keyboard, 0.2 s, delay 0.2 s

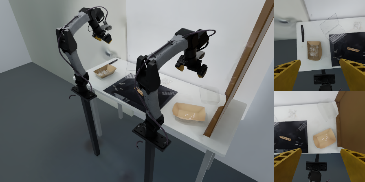R 283 475 829, 27 90 34, 77 2 -64, 94. L -242 472 1294, 31 89 34, 75 -1 -66, 94. Camera 777, 0 58 81, 100 1 0

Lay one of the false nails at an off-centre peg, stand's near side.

R> a24 f18 w10 k1 j1 x16 L> d10 f18 s19 k1 x16
